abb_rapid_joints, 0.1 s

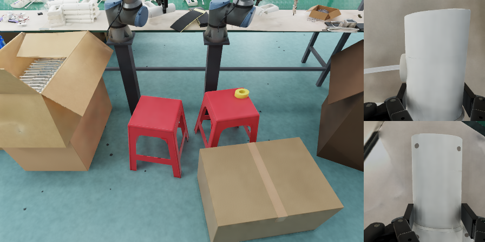R joints -118 -91 -130 -45 96 -62, 317 -601 818, 11 6 -99, 54 -84 0, 60. L joints -114 -80 -139 -51 90 33, 248 51 819, 0 -1 -100, -85 -52 1, 65. Camera -1394 -103 1449, 68 1 -73, 1 -100 -1
T_ROB_R: MoveAbsJ [-118.3,-91.2,-130.5,-44.9,96.4,-61.6], vmax, fine, tool0;
T_ROB_R: g_MoveTo 59.9;
T_ROB_L: MoveAbsJ [-114.5,-80.1,-138.5,-51.1,89.9,33.4], vmax, fine, tool0;
T_ROB_L: g_MoveTo 64.9;

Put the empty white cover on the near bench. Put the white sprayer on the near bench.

T_ROB_R: MoveAbsJ [-117.7,-95.4,-131.8,-39.5,96.4,-60.9], vmax, fine, tool0;
T_ROB_R: g_MoveTo 34.9;
T_ROB_L: MoveAbsJ [-113.9,-84.1,-140.6,-45.1,89.9,33.9], vmax, fine, tool0;
T_ROB_L: g_MoveTo 35.4;
